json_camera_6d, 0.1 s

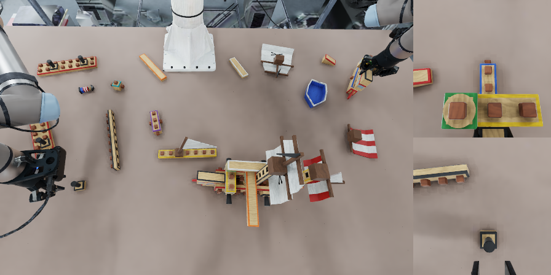R -458 140 588, -5 42 90, 20 89 -41, 35. L 724 -289 853, 12 16 98, 85 49 -19, 32. Camera 704, 5 -42 -91
{"right": {"position": [-0.458, 0.140, 0.588], "rotation": [0.979, -0.160, 0.128, 0.199, 0.892, -0.406], "gripper": 0.035}, "left": {"position": [0.724, -0.289, 0.853], "rotation": [0.507, -0.859, 0.076, 0.853, 0.487, -0.186], "gripper": 0.032}}

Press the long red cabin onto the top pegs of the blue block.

{"right": {"position": [-0.458, 0.140, 0.588], "rotation": [0.979, -0.159, 0.128, 0.198, 0.892, -0.406], "gripper": 0.036}, "left": {"position": [0.723, -0.288, 0.859], "rotation": [0.506, -0.859, 0.075, 0.854, 0.487, -0.185], "gripper": 0.000}}
